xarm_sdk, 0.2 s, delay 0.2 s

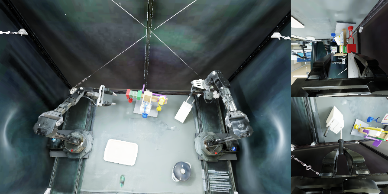R 330 -330 243, -3 34 -94, -11 93 34, 14. L 272 209 196, -1 -88 -48, 100 -1 -1, 61. Camera -205 21 1227, 44 -2 -90, 1 -100 3
right.set_servo_cartesian([330.1, -329.8, 243.5, 160.0, 0.4, -173.3])
right.set_gripper_position(194)
left.set_servo_cartesian([272.4, 209.2, 196.1, -179.1, 61.1, 90.3])
left.set_gripper_position(838)

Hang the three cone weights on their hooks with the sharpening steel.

right.set_servo_cartesian([331.3, -320.4, 238.1, 161.3, 0.2, -171.7])
right.set_gripper_position(0)
left.set_servo_cartesian([272.5, 209.0, 196.2, -179.0, 61.1, 90.4])
left.set_gripper_position(850)
